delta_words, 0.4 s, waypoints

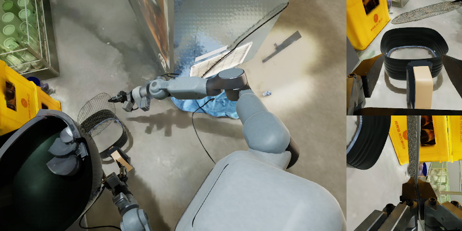R -332 1102 432, -91 40 -3, -40 -90 13, 3. L -287 1038 97, -50 44 74, 83 0 56, 71. Camera 1333, 0 95 30, 100 0 0

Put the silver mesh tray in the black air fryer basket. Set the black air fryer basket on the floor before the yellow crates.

R left 36 up 14 near 39 tipaway 11 ccw 13 tipright 6 close 3 L left 2 up 40 near 25 tipaway 1 cw 1 tipleft 1
